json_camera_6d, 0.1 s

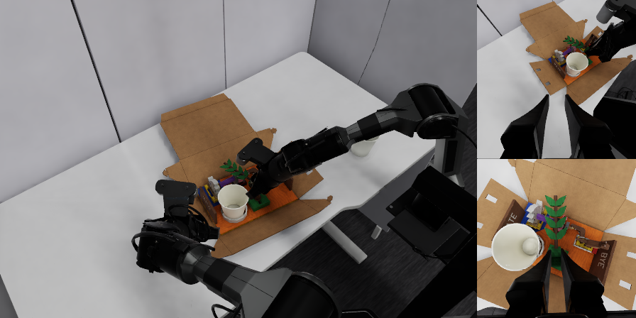R 44 63 985, -39 30 87, 64 -59 49, 15. L -103 134 813, 9 1 100, 99 10 -9, 26. Camera 879, 0 -64 -76
{"right": {"position": [0.044, 0.063, 0.985], "rotation": [-0.667, -0.744, -0.035, 0.638, -0.594, 0.490], "gripper": 0.015}, "left": {"position": [-0.103, 0.134, 0.813], "rotation": [0.105, -0.994, 0.000, 0.991, 0.105, -0.088], "gripper": 0.026}}

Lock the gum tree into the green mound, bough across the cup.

{"right": {"position": [0.044, 0.064, 0.985], "rotation": [-0.771, -0.626, -0.122, 0.464, -0.682, 0.566], "gripper": 0.000}, "left": {"position": [-0.103, 0.134, 0.813], "rotation": [0.105, -0.994, 0.000, 0.991, 0.105, -0.087], "gripper": 0.026}}
